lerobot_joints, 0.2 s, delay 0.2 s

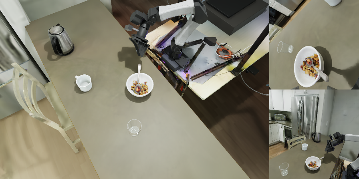R joints -39 70 53 -40 -46 7, 272 -54 170, 74 34 -58, -21 -71 -67, 54. Camera 772 551 1094, -30 -40 -86, -80 60 0
{"j1.pos": -38.6, "j2.pos": 70.3, "j3.pos": 52.9, "j4.pos": -40.1, "j5.pos": -46.4, "j6.pos": 7.3, "grip.pos": 73}

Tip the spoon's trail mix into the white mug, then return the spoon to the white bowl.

{"j1.pos": -42.7, "j2.pos": 77.1, "j3.pos": 48.1, "j4.pos": -37.3, "j5.pos": -56.9, "j6.pos": 12.3, "grip.pos": 64}
